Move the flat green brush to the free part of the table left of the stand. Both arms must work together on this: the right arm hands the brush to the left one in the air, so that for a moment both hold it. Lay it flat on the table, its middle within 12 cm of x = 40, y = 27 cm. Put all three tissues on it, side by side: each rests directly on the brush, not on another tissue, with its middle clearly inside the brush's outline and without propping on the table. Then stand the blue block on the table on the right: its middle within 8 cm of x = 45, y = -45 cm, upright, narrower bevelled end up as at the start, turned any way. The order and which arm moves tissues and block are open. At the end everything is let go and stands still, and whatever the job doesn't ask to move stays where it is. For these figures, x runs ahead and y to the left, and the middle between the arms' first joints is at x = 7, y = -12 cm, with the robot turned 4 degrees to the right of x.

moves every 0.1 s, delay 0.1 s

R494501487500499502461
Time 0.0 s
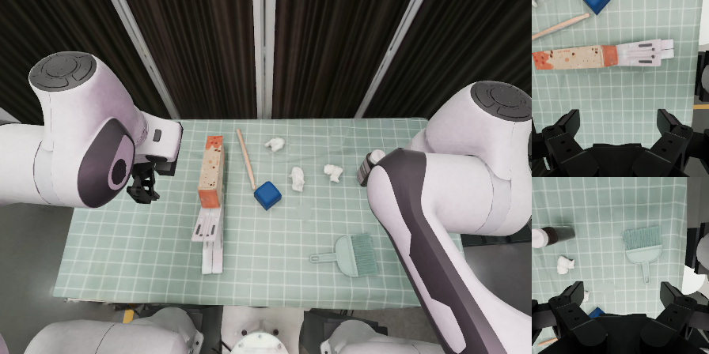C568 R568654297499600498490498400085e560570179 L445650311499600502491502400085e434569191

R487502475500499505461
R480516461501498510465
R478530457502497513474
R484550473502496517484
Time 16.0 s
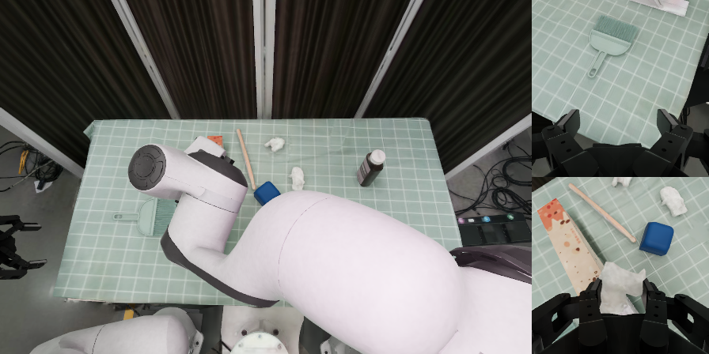C568 R468681314515595527587501450042e542565235 L366687282546586519539500408085e421562221

R442505483500478500490
R443509482501479500490
R446521483501481499490
R447529484500482500490
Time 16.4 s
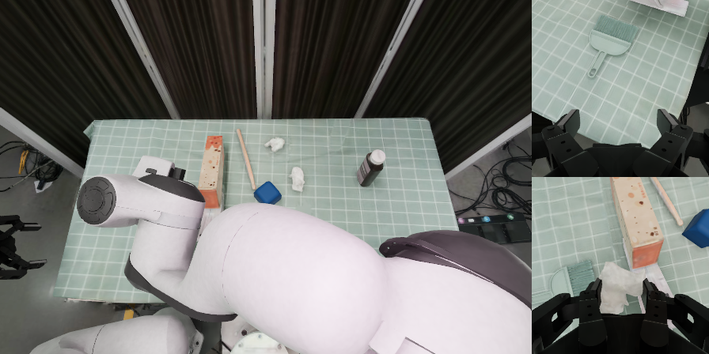C568 R444685305506595531598501480042e531570239 L366687282546586519539500408085e421562221

R458543490500483500490
R466550493500484500490
R479556496501488500490
R484556497501490501490
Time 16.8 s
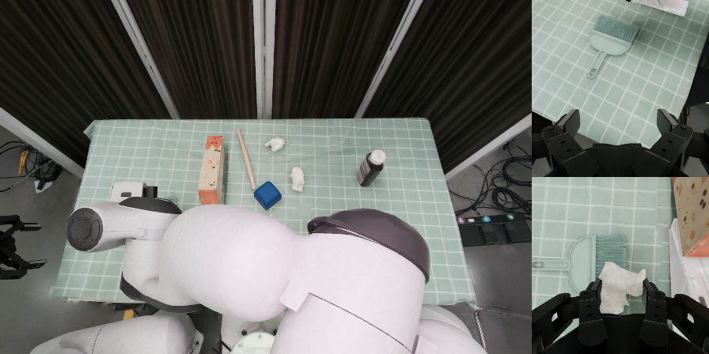C568 R429706301499595530600500503042e519579246 L366687282546586519539500408085e421562221

R493545501501495500490
R497535502
R498519503
R498512501
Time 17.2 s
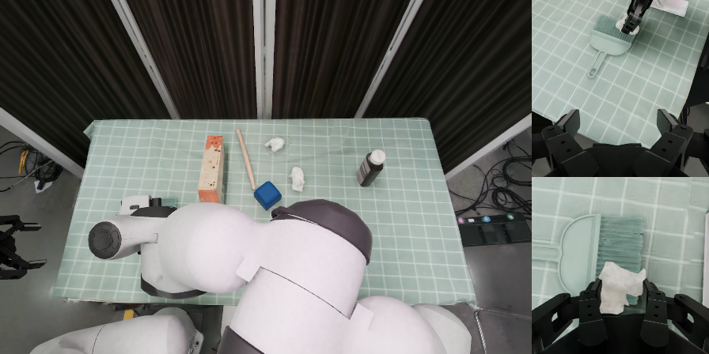C568 R427722301498595530600500507042e511587250 L366687282546586519539500408085e421562221

R500505501
R500501502
hold
hold
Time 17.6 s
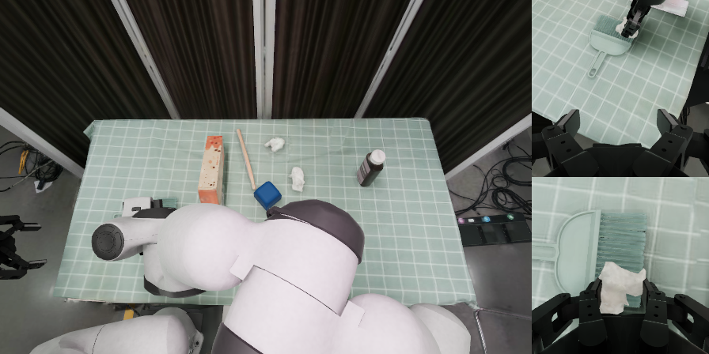C568 R427724301498595530600500507042e510589251 L366687282546586519539500408085e421562221

hold
R500499501501500500527
R500499500500500500527
R500498500500500500527
R500498500500500500519
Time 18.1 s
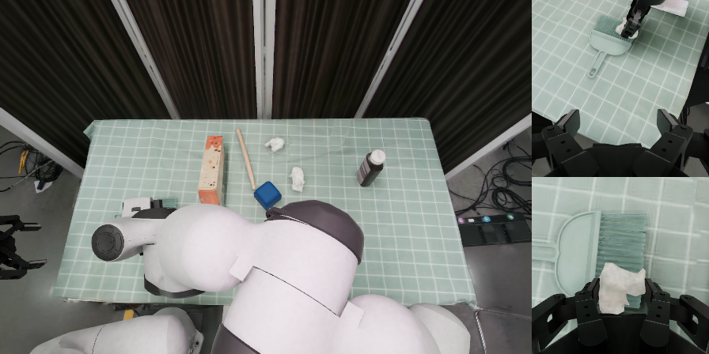C568 R427723301498595531600500507058e510588251 L366687282546586519539500408085e421562221

R501493498500500500511
R501488495
R502475495
R502466497
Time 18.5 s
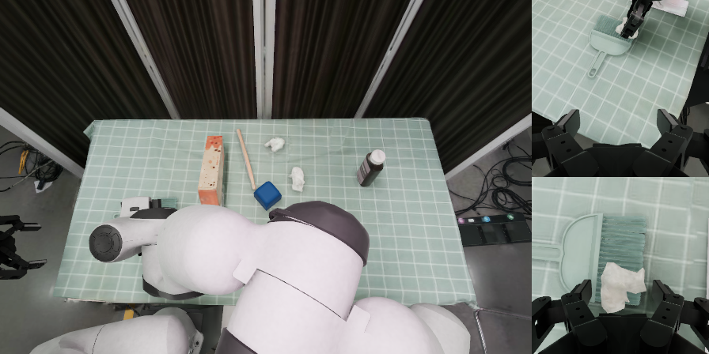C568 R427718300497595531600501507068e513585249 L366687282546586519539500408085e421562221

R507451502
R512442503497500500500
R525440507496500499500
R535444510495499499500
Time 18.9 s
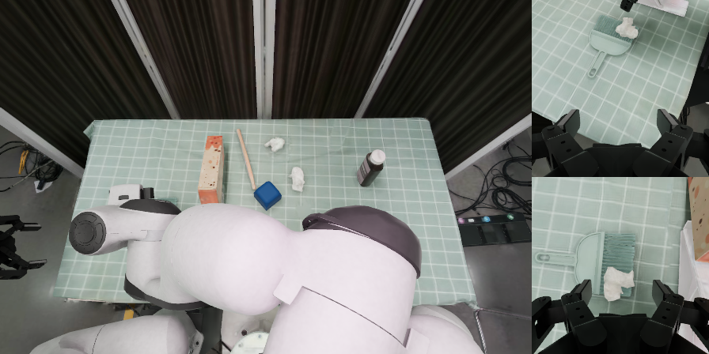C568 R431695302497595530600501507068e524575244 L366687282546586519539500408085e421562221

R548460516495499499500
R554470518494500500500
R561484520494500500500
R561490520494499500500
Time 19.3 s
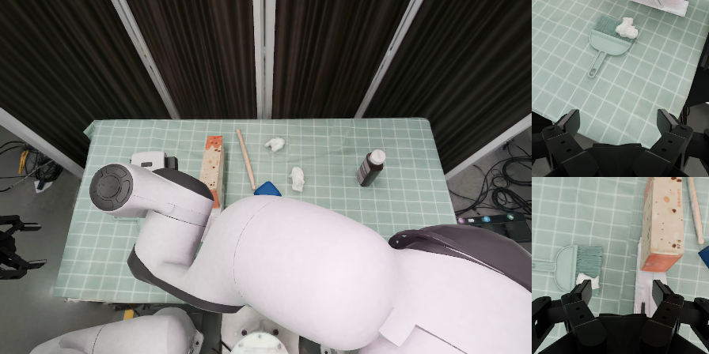C568 R453681311498597523600500506068e539566237 L366687282546586519539500408085e421562221

R562497521494499500500
R561500522494499500500
R560505522494499500500
R561509522494500500500
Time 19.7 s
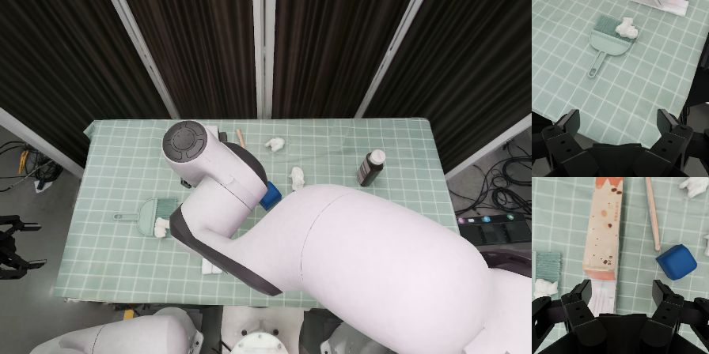C568 R480681320499599515600500507068e548563234 L366687282546586519539500408085e421562221

R559516521494500500500
R557521522494499500500
R553529521495499500500
R550535521495499500500
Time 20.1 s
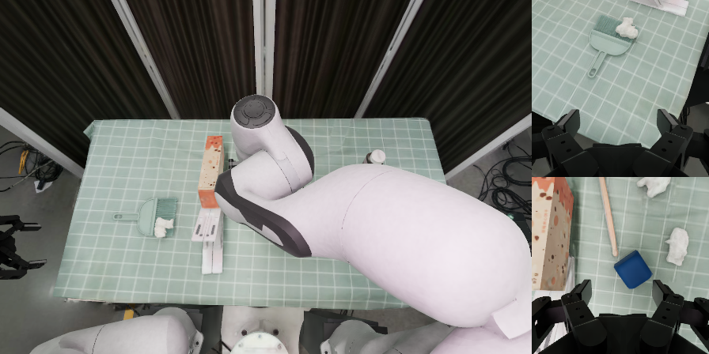C568 R505690329499600506600500507068e551564238 L366687282546586519539500408085e421562221

R546542518496499500500
R543545518496500500500
R536547516
R531546515498500501500
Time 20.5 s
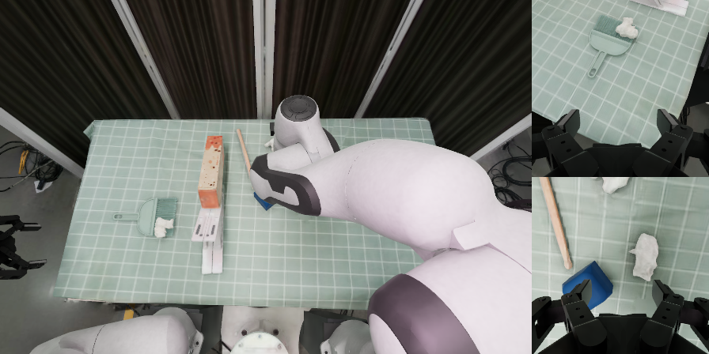C568 R525708336500600501600500506068e551568250 L366687282546586519539500408085e421562221

R521535510
R514525507
R504509504
R500502500
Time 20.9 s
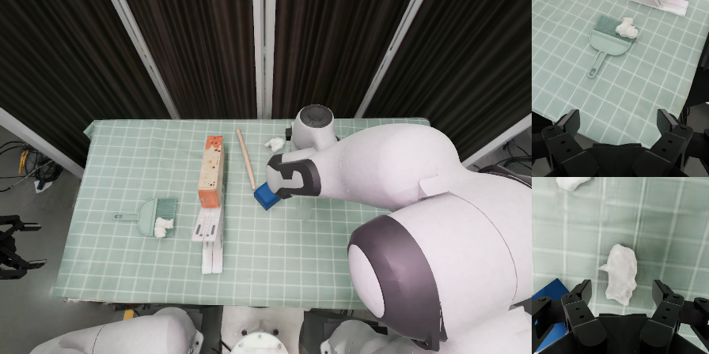C568 R532720339500600500600500506068e550573260 L366687282546586519539500408085e421562221

hold
hold
hold
hold
hold
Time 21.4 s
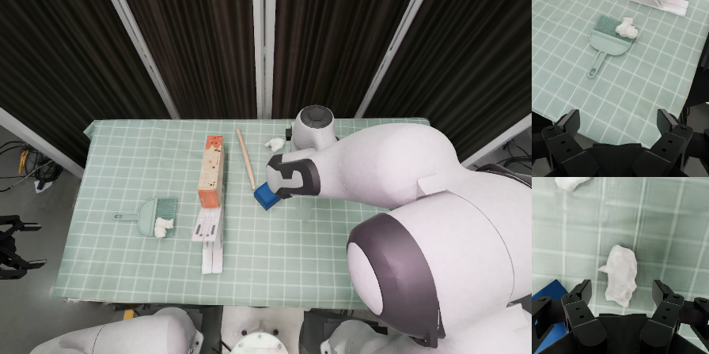C568 R531719339499600500600501507068e550574260 L366687282546586519539500408085e421562221

hold
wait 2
R499503501500498500500
R498506502
R498507502500498500500
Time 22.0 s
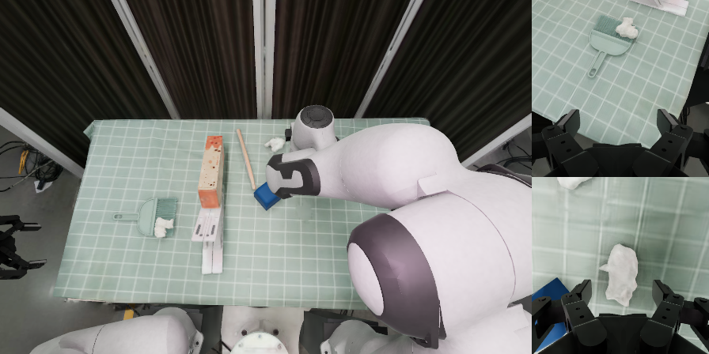C568 R531720339499600500600501508068e550574261 L366687282546586519539500408085e421562221

R499507503500498500500
R499507503500497500500
R499508503500497500500
R499508502500497499500
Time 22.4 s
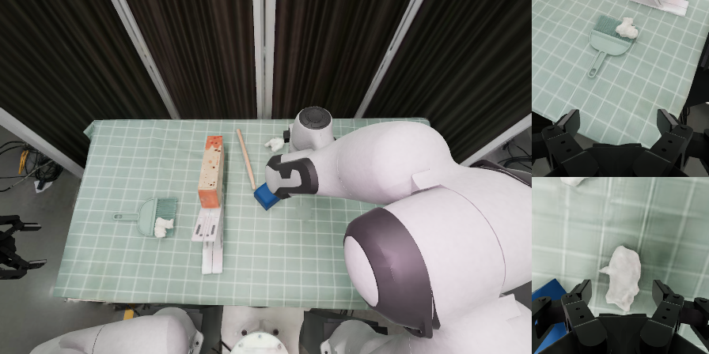C568 R530722339499600500599501512068e549575262 L366687282546586519539500408085e421562221

R500507502
R500507502
R500509502
R500509502
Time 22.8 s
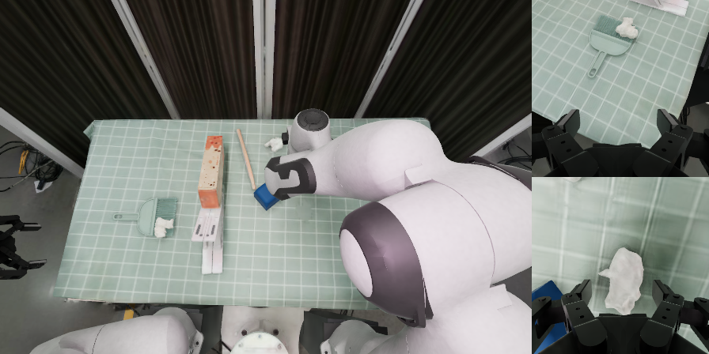C568 R530725339500600499599501514068e549577264 L366687282546586519539500408085e421562221

R500507502
R500504502
R500502501
hold
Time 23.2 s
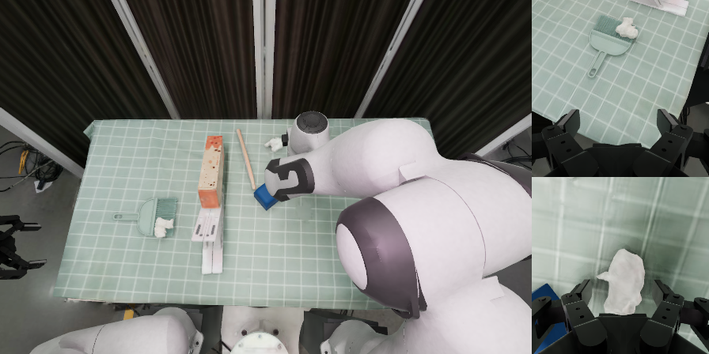C568 R530727339500600499599500514068e548578266 L366687282546586519539500408085e421562221

hold
hold
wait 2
R500501501500500500460
R500502501500500500460
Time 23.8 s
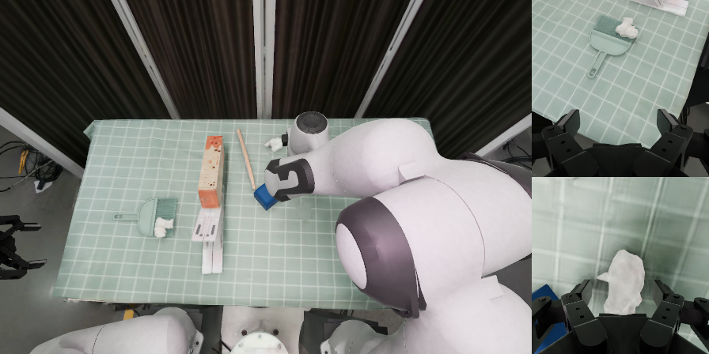C568 R530727339500600500599500514064e548578266 L366687282546586519539500408085e421562221

R500502501500500500460
R500502500500500500460
R500501500500500500460
R500501500500500500464
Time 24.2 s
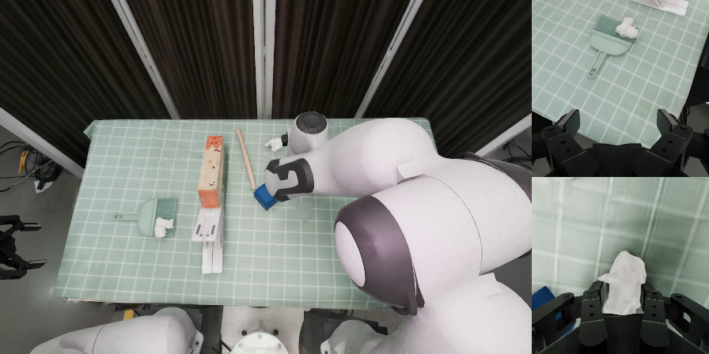C568 R530728340500600500599500514036e548578266 L366687282546586519539500408085e421562221

R500487500500500500464
R500473500500500500464
R497451498
R494441495
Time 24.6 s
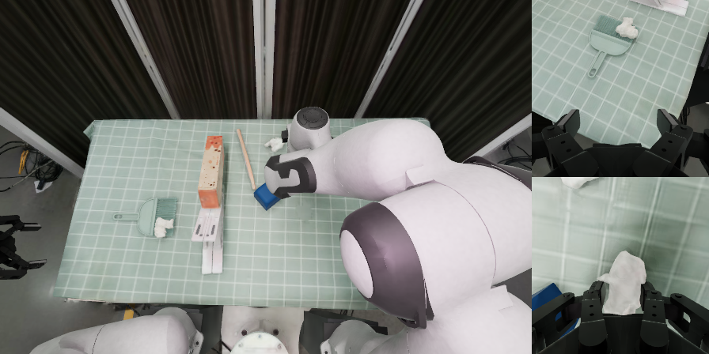C568 R530718340500600500599500514036e550574260 L366687282546586519539500408085e421562221

R483440492500499500490
R475443490
R463454487499499500490
R455460486
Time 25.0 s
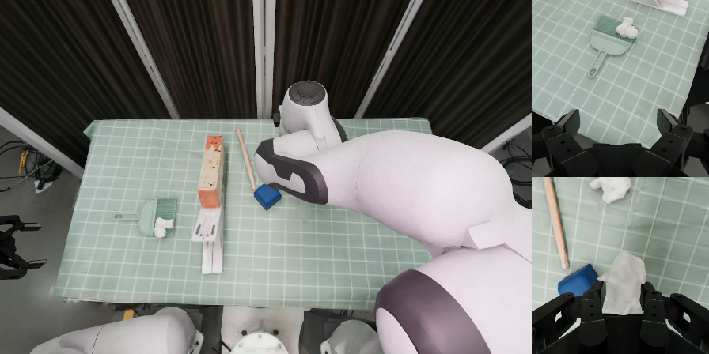C568 R520694337499600500599501515036e552566246 L366687282546586519539500408085e421562221

R446474485499499500490
R442483484500498500490
R441493483
R441497484
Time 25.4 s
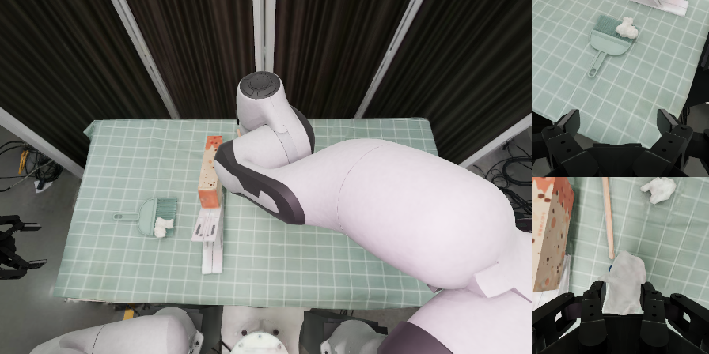C568 R495685331499600500598501517036e548565242 L366687282546586519539500408085e421562221

R440500485499499499490
R440500486499498499490
R440500486
R441499485500499500490
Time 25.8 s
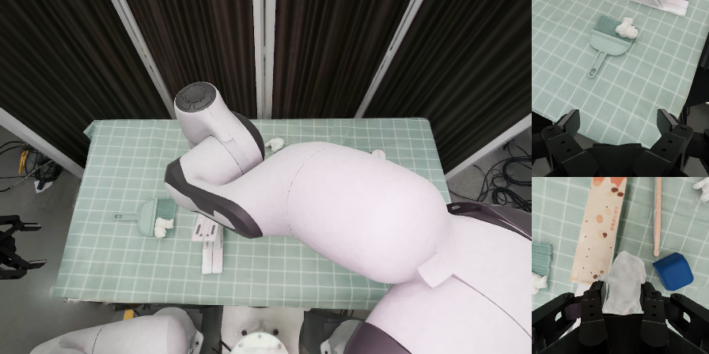C568 R466686324499600500598501519036e539569247 L366687282546586519539500408085e421562221

R441499485500498500490
R440499485
R439503486500499499490
R439505485
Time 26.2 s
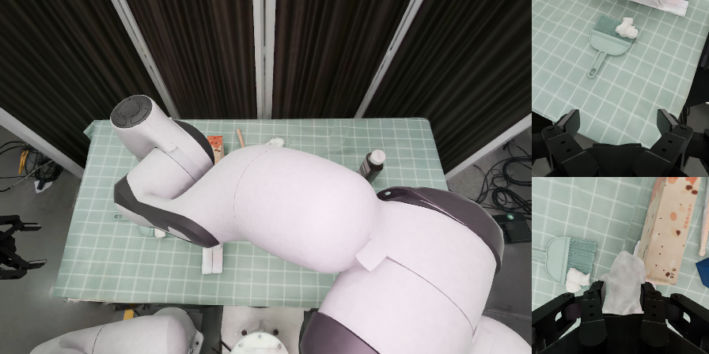C568 R444686318499600500598501522036e530575251 L366687282546586519539500408085e421562221

R442514486500499500490
R444520487499498500490
R453536490
R458544491
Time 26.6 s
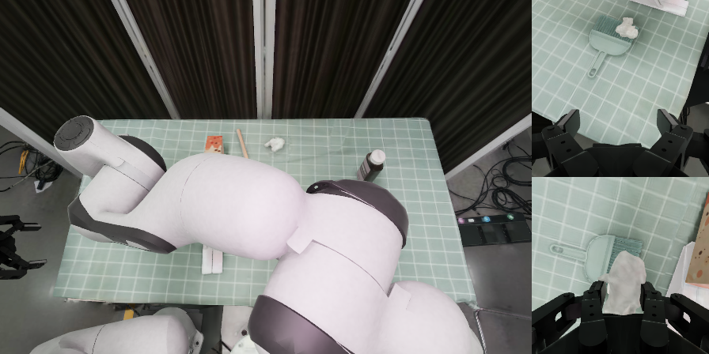C568 R420695312499600499597501524036e517587257 L366687282546586519539500408085e421562221

R472552495
R481554498501499500490
R492546501
R496536501
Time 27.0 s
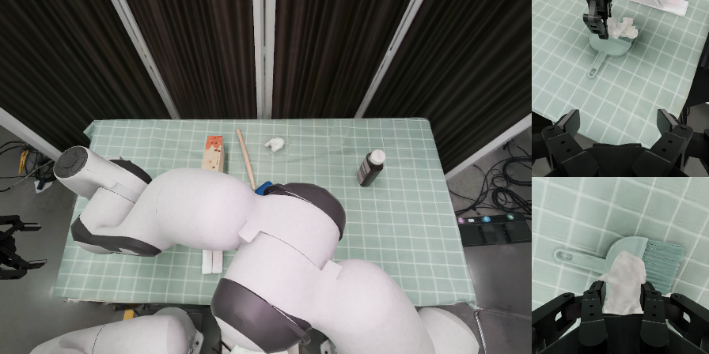C568 R412718310500600500597500524036e508600262 L366687282546586519539500408085e421562221

R499519501
R499511501
R499504501
hold
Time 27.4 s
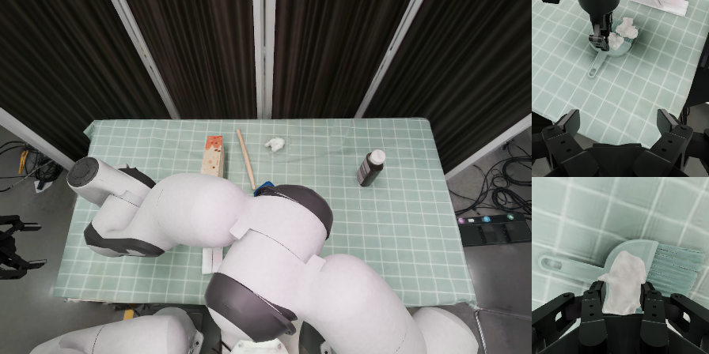C568 R412724310500600500597500524036e505605263 L366687282546586519539500408085e421562221

hold
hold
hold
hold
R500499500500500500533
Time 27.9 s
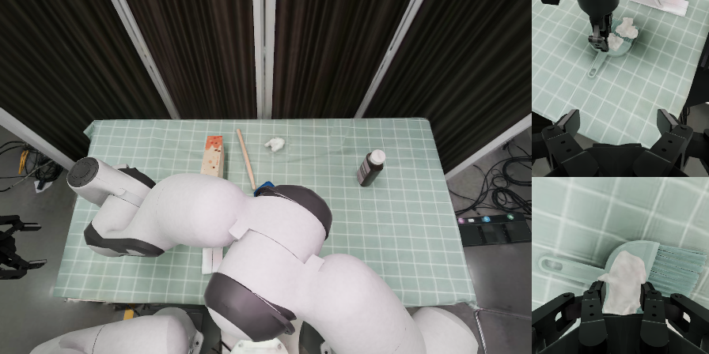C568 R412724310499600500597501524036e505605263 L366687282546586519539500408085e421562221

R500498500500500500533
R500499500500500500533
R501499499500500500525
R500493499500500500516
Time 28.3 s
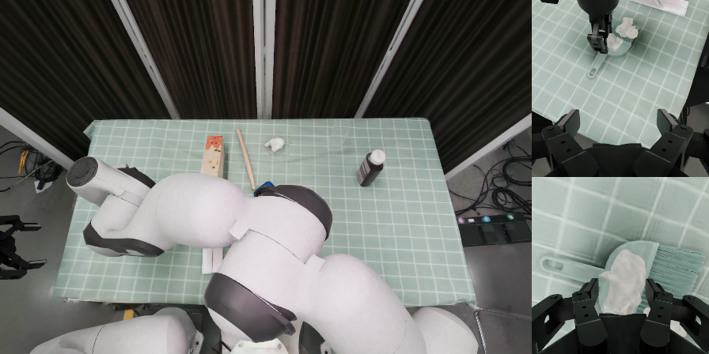C568 R412724310500600500597500524062e505604263 L366687282546586519539500408085e421562221

R500487500500500500507
R503475502
R506470502
R513457506499502500500
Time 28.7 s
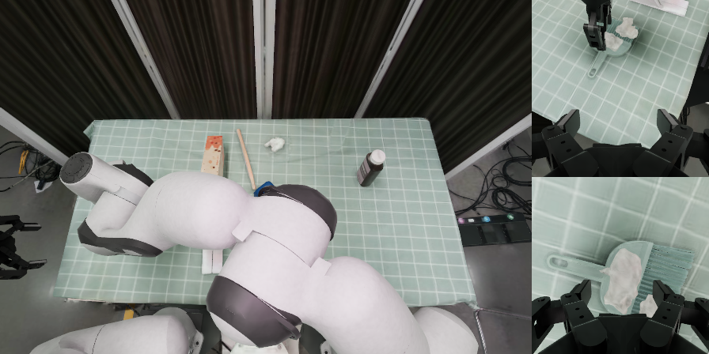C568 R413713312500600501597500524069e509598261 L366687282546586519539500408085e421562221

R518449509499505500500
R528448515499510500500
R534453518499512501500
R542465523499514501500
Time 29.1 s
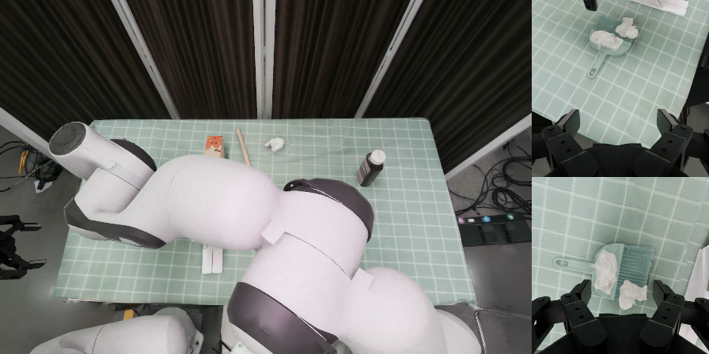C568 R423694317500600500599500512069e517588259 L366687282546586519539500408085e421562221

R547471526500516500500
R551481528500518500500
R551488529500519501500
R552496531500519501500
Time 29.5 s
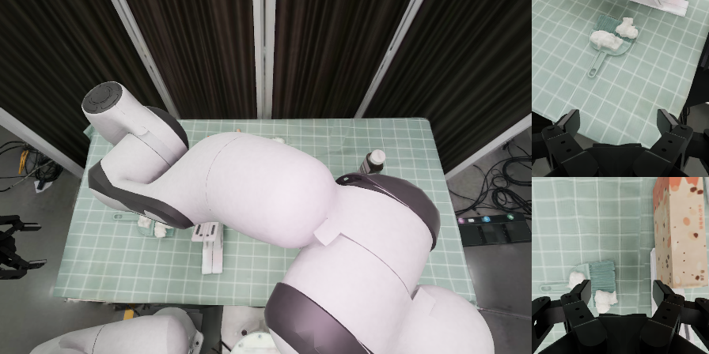C568 R444684329500600500599500485069e528579257 L366687282546586519539500408085e421562221

R552500531500520500500
R551501530500520500500
R551500530500520501500
R552501531500521501500
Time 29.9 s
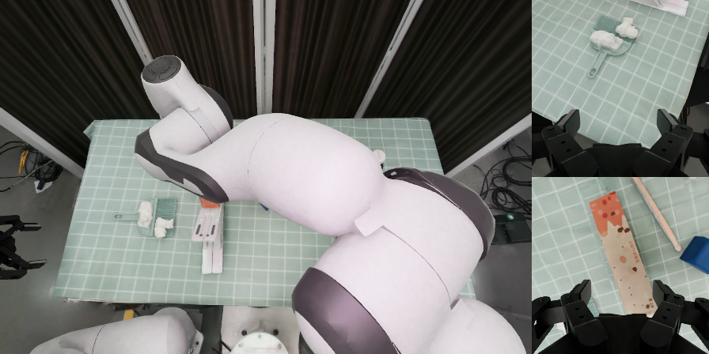C568 R467684343500600500589500455069e535576257 L366687282546586519539500408085e421562221

R552503531500521501500
R550509531500519501500
R549514531500518501500
R546524529500518500500
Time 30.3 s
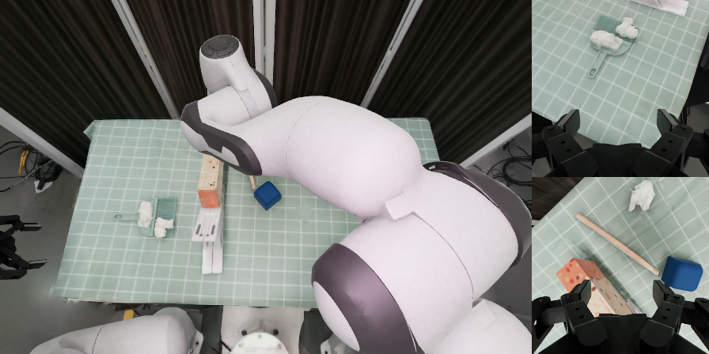C568 R490687355500600500572500431069e540576260 L366687282546586519539500408085e421562221

R543531529500517500500
R537540526500515500500
R534545524500513501500
R525548518500510501500
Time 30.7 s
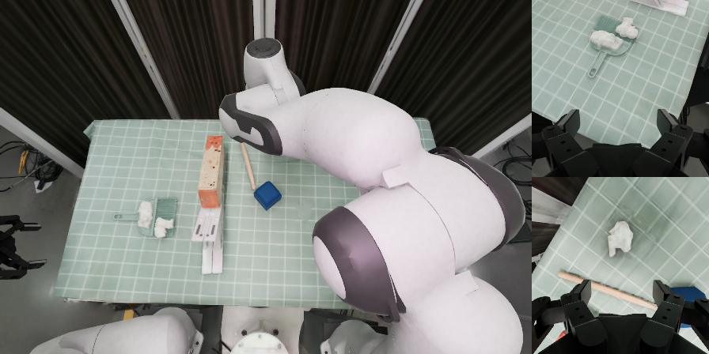C568 R509706366500600500553500415069e542583270 L366687282546586519539500408085e421562221

R518547515501507501500
R510534510501503500500
R506525507
R502509503
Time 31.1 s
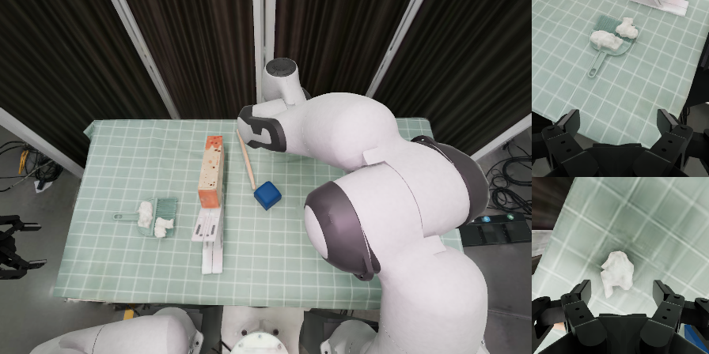C568 R514719370500600500549500413069e542589276 L366687282546586519539500408085e421562221

R500502502
hold
hold
hold
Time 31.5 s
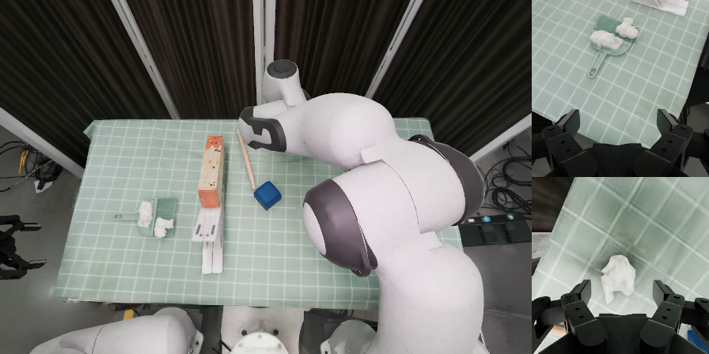C568 R514719370500600500549501413069e541590277 L366687282546586519539500408085e421562221

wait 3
R499503501500501501500
R499506503500502500500
R499507503500502500500
R499507503500503500500
R500506502500504500500
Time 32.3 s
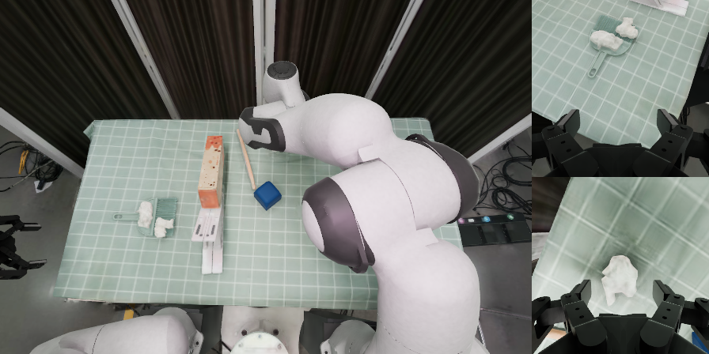C568 R513722371499600500546500411069e541592278 L366687282546586519539500408085e421562221

R500507503500503500500
R500506503500502500500
R499506502
R500506501
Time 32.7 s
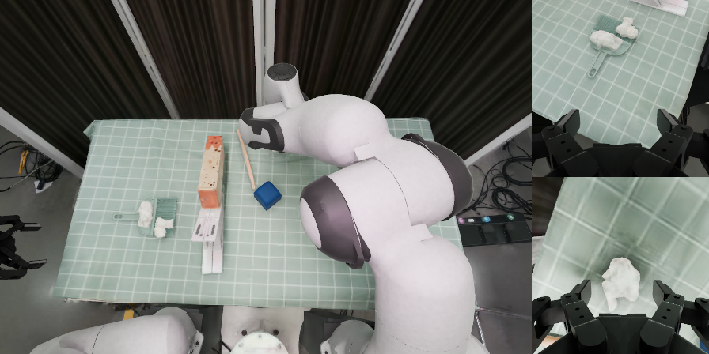C568 R513724371499600500543500410069e541593279 L366687282546586519539500408085e421562221

R500508501
R499508502501501499500
R499506502
R500503501
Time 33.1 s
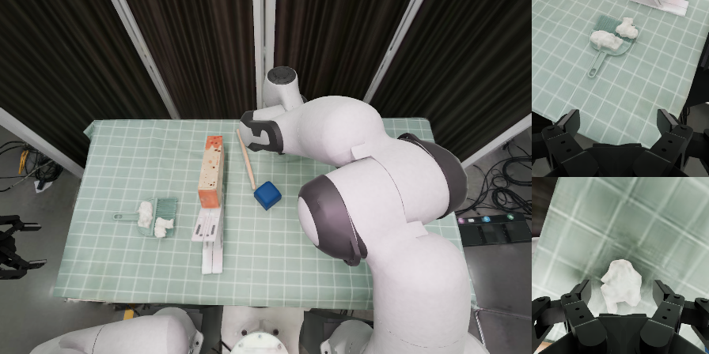C568 R513727371499600500543500410069e540595280 L366687282546586519539500408085e421562221

hold
hold
hold
hold
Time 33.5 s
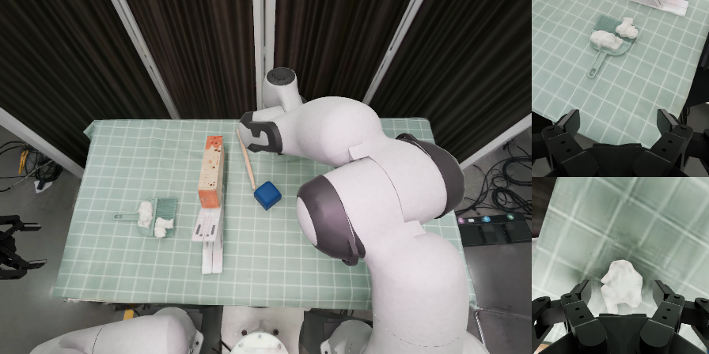C568 R513727371500600500543500410069e540595280 L366687282546586519539500408085e421562221

R500500500500500500460
R500501500500500500460
R500501500500500500460
R500502500500500500460
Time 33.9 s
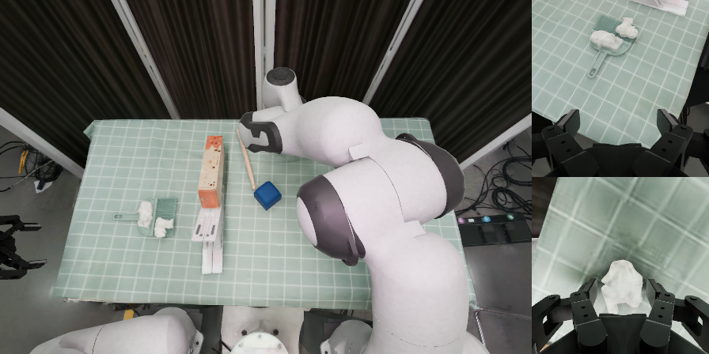C568 R513727371500600500543500410042e540595280 L366687282546586519539500408085e421562221

R500501501500500500460
R500501500500500500463
R494489497500500500466
R488477493500500500466
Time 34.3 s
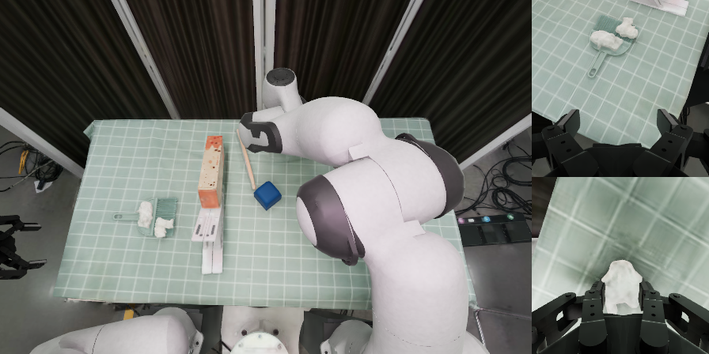C568 R512725371500600501543501410034e540592278 L366687282546586519539500408085e421562221

R479458486500498500466
R476449482499496500490
R472447479499493500490
R470450478500491500490
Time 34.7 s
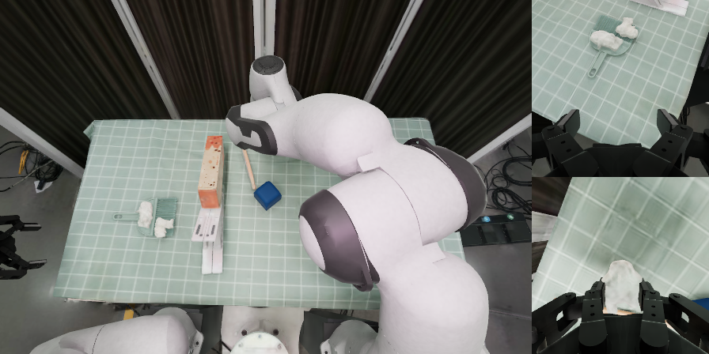C568 R502707365499600500548500412034e540585271 L366687282546586519539500408085e421562221

R465455475500489500490
R462459472499488500490
R457465470499487500490
R454470470500487500490
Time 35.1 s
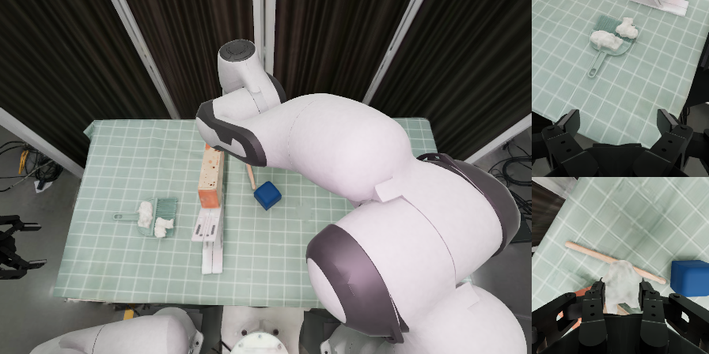C568 R486689355499600500563501422034e539577261 L366687282546586519539500408085e421562221

R452479468500486499490
R451484467500485499490
R449491467499485500490
R448494467499486500490
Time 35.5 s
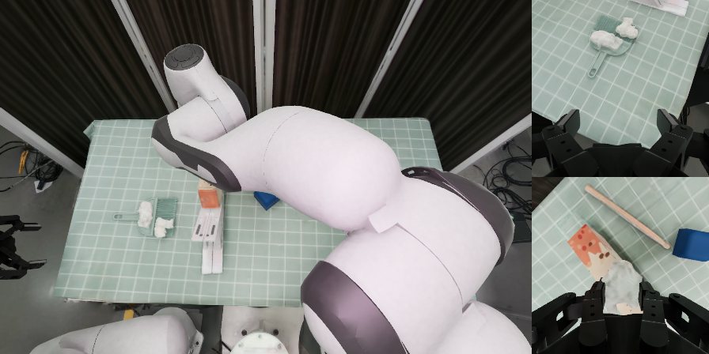C568 R464682341499600500578501438034e535576256 L366687282546586519539500408085e421562221

R448503468500486500490
R448509468500486500490
R451521469500487500490
R454527473500487500490
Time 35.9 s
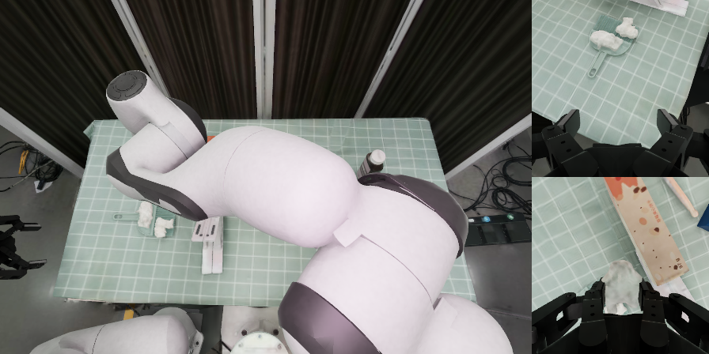C568 R442686327499600500589500455034e527580256 L366687282546586519539500408085e421562221

R462541479500488500490
R468549483500490500490
R480556491500492500490
R486557494500493500490
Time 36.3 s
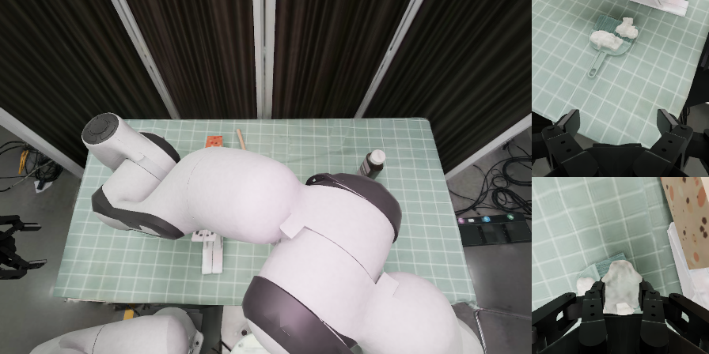C568 R429706319500600500595500470034e518589261 L366687282546586519539500408085e421562221

R494546499500496500490
R497536501
R499520502
R499513501
